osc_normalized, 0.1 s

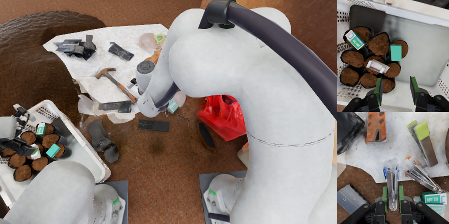R 469 46 45, 3 1 -100, 75 -66 2, 20. L 223 500 243, 0 0 -100, -57 -82 0, 52. Camera 69 15 883, 38 -7 -92, -8 -100 5

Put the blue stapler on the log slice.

[-0.001, 0.000, 0.003, -0.001, 0.000, -0.005, 0.99, 0.000, 0.000, 0.000, 0.000, 0.000, 0.000, -0.18]
